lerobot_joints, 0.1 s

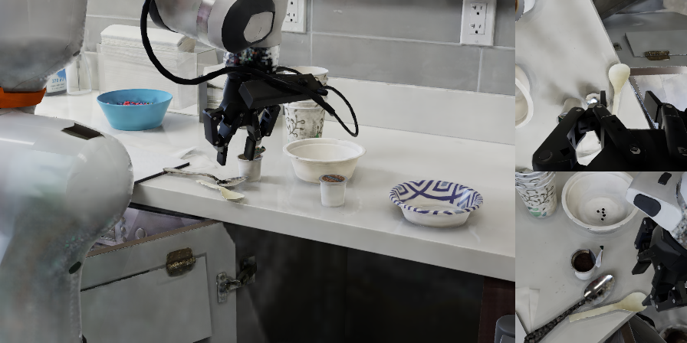R joints 2 14 7 -118 16 140 -68, 608 121 83, 11 23 -97, -90 44 1, 53. Camera -520 -567 491, 82 47 -31, 50 -87 0
{"j1.pos": 1.6, "j2.pos": 14.0, "j3.pos": 6.5, "j4.pos": -118.2, "j5.pos": 16.4, "j6.pos": 139.6, "j7.pos": -68.3, "grip.pos": 60}

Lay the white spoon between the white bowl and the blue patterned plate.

{"j1.pos": 1.6, "j2.pos": 18.3, "j3.pos": 7.2, "j4.pos": -119.3, "j5.pos": 17.6, "j6.pos": 145.2, "j7.pos": -70.1, "grip.pos": 60}
